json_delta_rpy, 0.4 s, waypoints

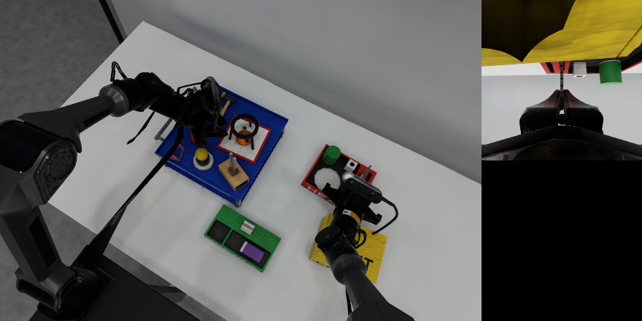R 533 -128 89, 87 -5 -49, 6 100 0, 4. L 468 236 159, 38 -55 -75, 81 58 -1, 26. Camera 167 1 835, 34 20 -92, 52 -86 0

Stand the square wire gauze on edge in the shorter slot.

{"right": {"position": {"x": 3.5, "y": -4.4, "z": -10.0}, "rotation": {"roll": 0.0, "pitch": 0.0, "yaw": -0.4}, "grip": 0.00}, "left": {"position": {"x": -0.1, "y": -0.1, "z": 0.1}}}
